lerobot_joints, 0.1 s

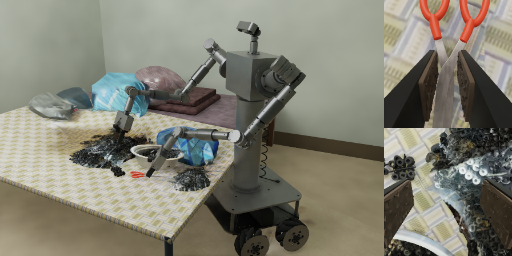R joints 137 -97 -72 -62 9 81 -6, 671 -284 151, 39 9 -92, 22 -98 0, 61. L joints 43 111 -39 -55 -7 56 -56, 550 -4 40, 51 -20 -84, -38 -93 0, 16. Camera 890 1615 902, -32 -88 -34, -94 34 0
{"right_j1.pos": 136.7, "right_j2.pos": -97.0, "right_j3.pos": -72.2, "right_j4.pos": -61.6, "right_j5.pos": 9.4, "right_j6.pos": 80.5, "right_j7.pos": -6.2, "right_grip.pos": 78, "left_j1.pos": 42.5, "left_j2.pos": 110.7, "left_j3.pos": -38.8, "left_j4.pos": -55.1, "left_j5.pos": -7.5, "left_j6.pos": 56.0, "left_j7.pos": -55.6, "left_grip.pos": 21}

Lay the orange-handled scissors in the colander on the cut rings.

{"right_j1.pos": 136.5, "right_j2.pos": -97.3, "right_j3.pos": -72.4, "right_j4.pos": -61.9, "right_j5.pos": 9.4, "right_j6.pos": 80.4, "right_j7.pos": -6.4, "right_grip.pos": 77, "left_j1.pos": 41.0, "left_j2.pos": 108.2, "left_j3.pos": -40.3, "left_j4.pos": -63.1, "left_j5.pos": -12.3, "left_j6.pos": 61.2, "left_j7.pos": -49.0, "left_grip.pos": 3}
